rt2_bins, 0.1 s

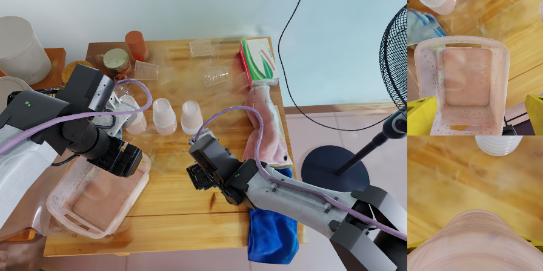R 316 11 42, 47 28 -83, 51 -86 0, 61. L 280 209 201, 18 -8 -98, -41 -91 0, 84. Camera 45 10 795, 43 1 -90, 3 -100 0

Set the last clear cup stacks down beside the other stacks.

0 136 121 131 128 128 133 98 128 128 128 128 128 128 25
